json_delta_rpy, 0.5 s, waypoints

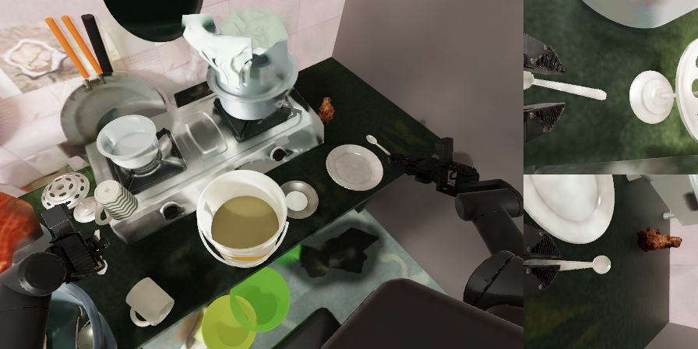R 372 -672 31, 87 0 -50, 0 -100 1, 10. L 630 315 46, 49 10 -86, 5 -100 -8, 35. Camera 163 46 819, 45 -30 -84, -56 -83 0

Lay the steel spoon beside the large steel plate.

{"right": {"position": {"x": 0.4, "y": 0.6, "z": -7.5}, "rotation": {"roll": 0.5, "pitch": -0.1, "yaw": 0.0}, "grip": 0.24}, "left": {"position": {"x": 14.7, "y": 4.9, "z": -24.7}, "rotation": {"roll": 0.2, "pitch": 0.0, "yaw": 0.2}, "grip": 0.32}}
